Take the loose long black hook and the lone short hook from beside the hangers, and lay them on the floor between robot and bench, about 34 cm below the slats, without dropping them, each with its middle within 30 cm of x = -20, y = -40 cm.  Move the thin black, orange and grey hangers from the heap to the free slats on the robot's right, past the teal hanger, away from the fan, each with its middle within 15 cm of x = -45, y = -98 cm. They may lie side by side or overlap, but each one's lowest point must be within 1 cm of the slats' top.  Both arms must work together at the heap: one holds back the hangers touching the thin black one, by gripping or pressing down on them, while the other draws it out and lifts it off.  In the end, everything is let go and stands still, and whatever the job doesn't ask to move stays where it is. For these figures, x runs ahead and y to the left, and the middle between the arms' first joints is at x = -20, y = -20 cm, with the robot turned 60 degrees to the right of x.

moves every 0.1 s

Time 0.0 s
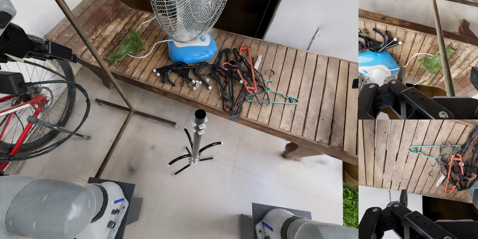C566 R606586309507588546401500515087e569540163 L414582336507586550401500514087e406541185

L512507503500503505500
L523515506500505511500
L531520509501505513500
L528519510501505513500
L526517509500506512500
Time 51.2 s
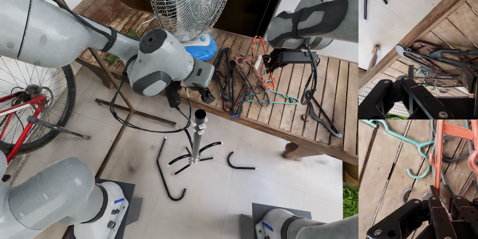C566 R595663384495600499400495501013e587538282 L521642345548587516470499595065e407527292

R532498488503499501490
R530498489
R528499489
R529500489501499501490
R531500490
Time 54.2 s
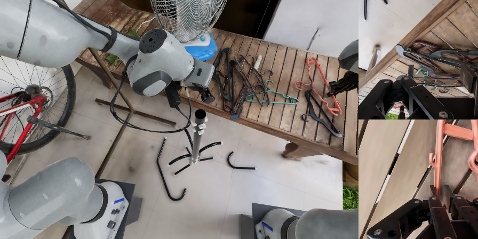C566 R668680360499600499400499496013e613546280 L521642345548587516470499595065e407527292

R503502499500500500515
R501500501500500499515
R500501501500500500515
R500501501500500500507
hold
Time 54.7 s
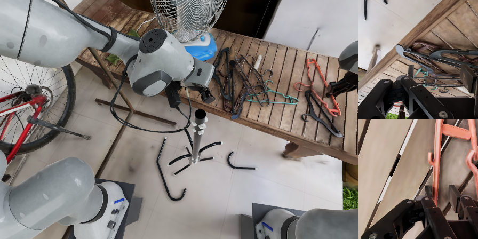C566 R668680360499600499400499496028e613546280 L521642345548587516470499595065e407527292

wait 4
R496486502
R493472503
R481469506500499500500
R472479508499498500500
R467493511500497499500
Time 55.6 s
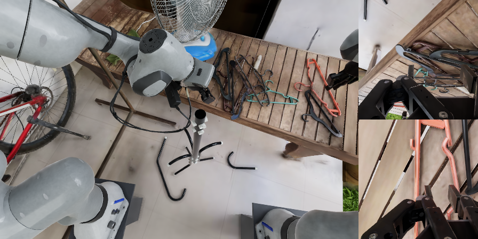C566 R660670364499600499400499493028e609541278 L521642345548587516470499595065e407527292

R469494512500497499500
R471491511500498499500
R470491511500498500500
R469493512500497500500
R469493511500497500500
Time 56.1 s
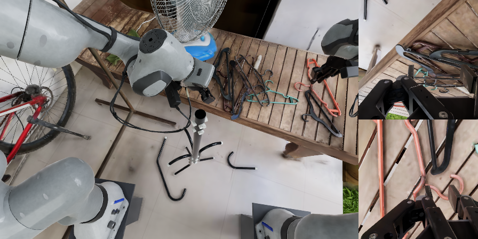C566 R645667370499600500401499488028e603539278 L521642345548587516470499595065e407527292

R470493510500498500500
R469494511500498500500
R469495511500497500509
R469495512500497500509
R470494512500497500507
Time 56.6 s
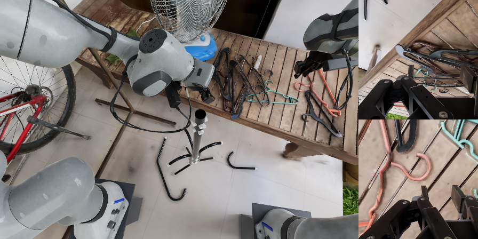C566 R627664378498600500402498482037e597538280 L521642345548587516470499595065e407527292

R470495512500497500500
R470496512500497500500
R469497513500497500500
R470499513500496500500
R470500513500496501500
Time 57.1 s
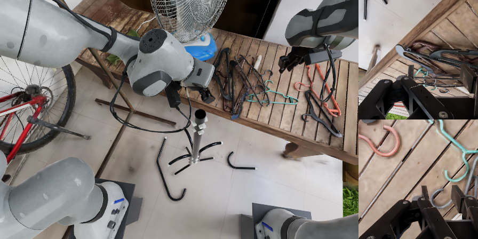C566 R613663384497600501403497476036e593539281 L521642345548587516470499595065e407527292

R470501513500496501500
R470500514500496501500
R482500508
R485502507500498501500
R486503507500497501500
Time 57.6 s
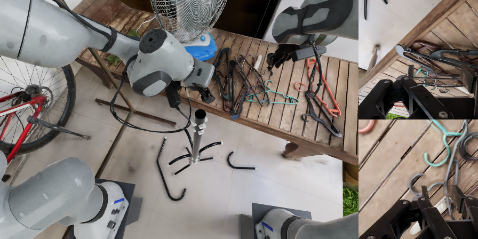C566 R600663390495600501405495470036e590541284 L521642345548587516470499595065e407527292

R480504509500496501500
R487502505
R494503503500498501500
R495504503500498501500
R491505504499497501500
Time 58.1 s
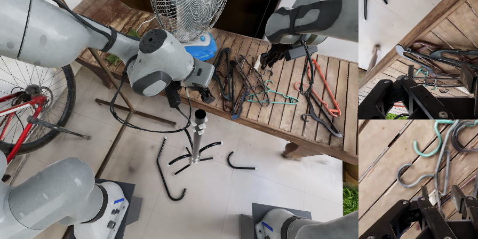C566 R594665393493600500407493465036e589544286 L521642345548587516470499595065e407527292

R491504503
R494503503500498501500
R495503502
R495504503500498501500
R494504503
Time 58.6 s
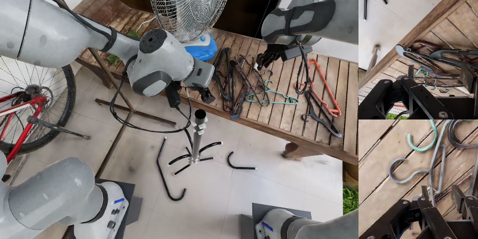C566 R591667394491600500408492462036e589545288 L521642345548587516470499595065e407527292

R496502502
hold
hold
hold
R500508499
R499517498501499499500
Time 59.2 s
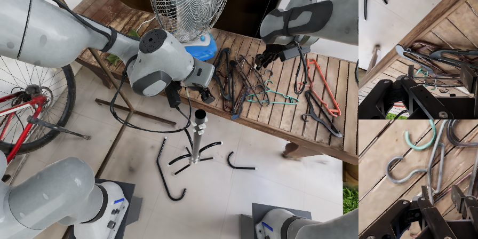C566 R590668394491600499408492462036e589546289 L521642345548587516470499595065e407527292

R499524499
R498524500
R499516501
R500512502
R500508502
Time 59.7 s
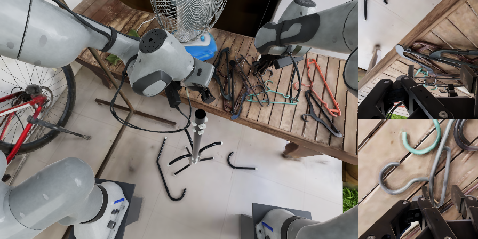C566 R589678394492600500408492461036e589551291 L521642345548587516470499595065e407527292

R500507502
R500504501500500499463
R501503501500500499463
R501502501500500499466
R501502501500500500474
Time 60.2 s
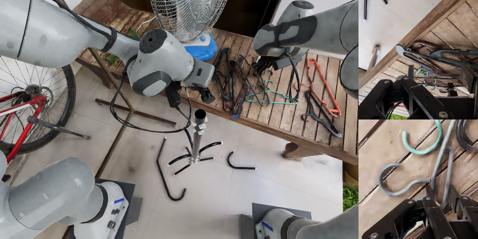C566 R589679394492600500408493461026e588551292 L521642345548587516470499595065e407527292

R501502501500500500474
R501502501500500500474
R501494501
R500487501
R500468500
R499454498
R499467497
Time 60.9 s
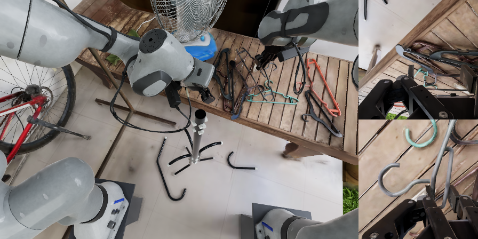C566 R589666395493600500408493461026e588546289 L521642345548587516470499595065e407527292

R499491497
R499509499
R500505501
R500496500
R500497499
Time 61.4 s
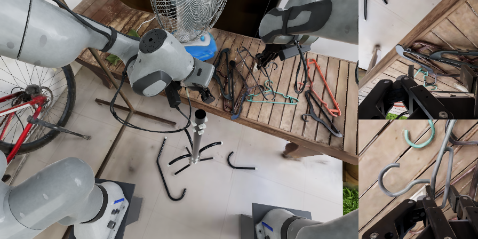C566 R589666394492600500408493461026e588545288 L521642345548587516470499595065e407527292

hold
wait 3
R513494497500503498490
R526488495501505496490
R536488492501505496490
R533494491500504498490
